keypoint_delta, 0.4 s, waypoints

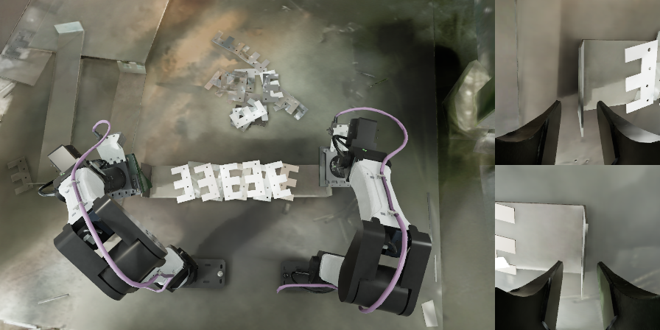R 227 853 238, -8 96 28, 100 8 2, 38. L -279 853 225, 27 85 45, 94 -34 7, 40. Camera 890, 1 95 31, 100 -1 0

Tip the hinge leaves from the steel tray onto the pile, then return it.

R502514502505500504496498504 L506514505493504500502500500
